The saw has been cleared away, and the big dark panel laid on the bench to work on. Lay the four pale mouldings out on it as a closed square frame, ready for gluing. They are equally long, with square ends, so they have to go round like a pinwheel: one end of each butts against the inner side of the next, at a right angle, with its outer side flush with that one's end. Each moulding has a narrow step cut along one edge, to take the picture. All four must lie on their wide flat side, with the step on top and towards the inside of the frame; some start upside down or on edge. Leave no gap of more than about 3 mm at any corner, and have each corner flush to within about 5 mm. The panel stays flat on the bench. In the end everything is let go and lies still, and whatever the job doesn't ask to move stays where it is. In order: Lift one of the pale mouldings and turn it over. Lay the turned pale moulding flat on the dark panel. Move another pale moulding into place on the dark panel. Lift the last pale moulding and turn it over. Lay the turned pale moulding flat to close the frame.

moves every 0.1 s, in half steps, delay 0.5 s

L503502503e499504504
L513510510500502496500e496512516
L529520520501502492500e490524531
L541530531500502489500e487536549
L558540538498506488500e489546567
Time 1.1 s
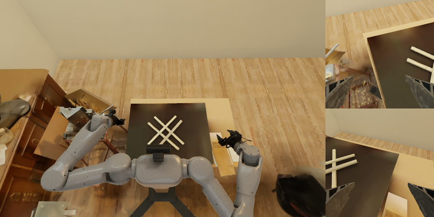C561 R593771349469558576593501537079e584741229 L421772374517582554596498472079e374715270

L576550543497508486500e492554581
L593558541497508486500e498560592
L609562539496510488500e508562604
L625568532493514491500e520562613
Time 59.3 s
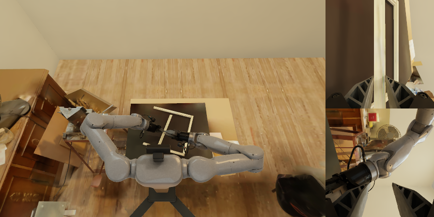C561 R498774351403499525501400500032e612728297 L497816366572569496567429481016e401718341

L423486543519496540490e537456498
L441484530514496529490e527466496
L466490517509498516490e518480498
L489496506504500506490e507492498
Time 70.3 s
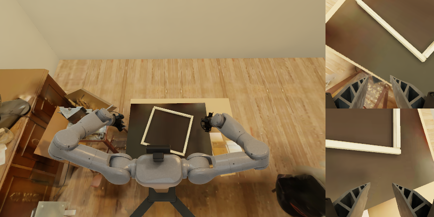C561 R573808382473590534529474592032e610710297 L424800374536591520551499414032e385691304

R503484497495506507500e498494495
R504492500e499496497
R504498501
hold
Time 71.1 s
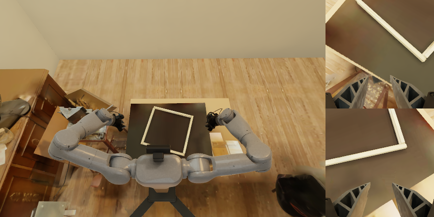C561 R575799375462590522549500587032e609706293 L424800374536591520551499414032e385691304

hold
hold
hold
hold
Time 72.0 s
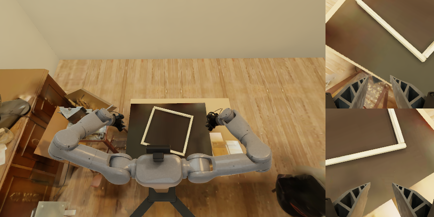C561 R575799376462590522549500587032e609706293 L424800374536591520551499414032e385691304

done
